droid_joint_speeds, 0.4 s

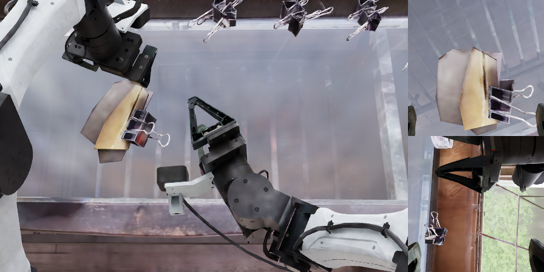R joints 65 97 32 58 36 -86, 268 28 164, 87 48 -11, 9 7 99, 91. L joints -18 123 107 -76 6 5, 383 169 100, -7 -8 -99, -38 -92 10, 97. Camera -1 -7 864, 33 4 -94, 1 -100 -4

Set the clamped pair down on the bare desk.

[0.00, 0.00, 0.00, 0.00, 0.00, 0.00, 0.07, 0.00, 0.00, 0.00, 0.00, 0.00, 0.00, 0.00]
